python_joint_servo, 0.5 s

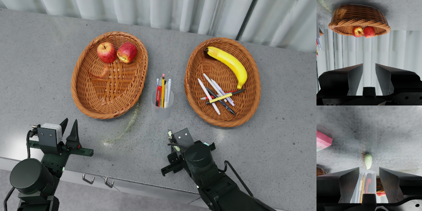R joints 36 92 31 19 2 2, 306 -29 34, 61 41 -68, -55 83 0, 35. L joints 11 42 8 23 11 3, 296 274 160, 98 -2 -18, 1 100 -1, 24. Camera 93 10 775, 42 5 -90, 14 -99 1
right.servo_j([0.626, 1.608, 0.541, 0.327, 0.038, 0.041])
right.gripper.move(0.035)
left.servo_j([0.192, 0.736, 0.136, 0.410, 0.198, 0.049])
left.gripper.move(0.024)

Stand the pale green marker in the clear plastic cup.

right.servo_j([0.622, 1.611, 0.541, 0.332, 0.034, 0.035])
right.gripper.move(0.034)
left.servo_j([0.315, 0.670, 0.142, 0.316, 0.310, 0.081])
left.gripper.move(0.025)
